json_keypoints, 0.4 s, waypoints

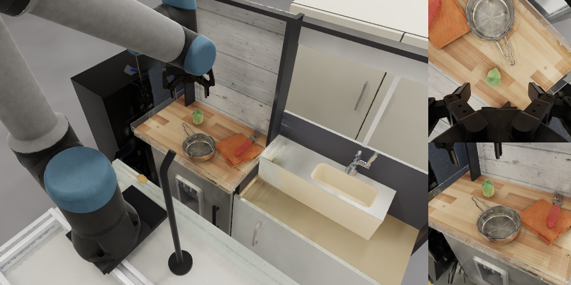R 411 100 121, 5 0 -100, -66 75 -3, 85. Camera -123 -416 672, 55 44 -71, 62 -78 0
{"arm": {"points": [405.0, 100.3, 241.1, 445.7, 60.8, 123.1, 377.0, 139.9, 119.5]}}

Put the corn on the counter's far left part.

{"arm": {"points": [400.1, 98.7, 244.0, 440.3, 59.1, 125.8, 371.5, 138.4, 122.5]}}
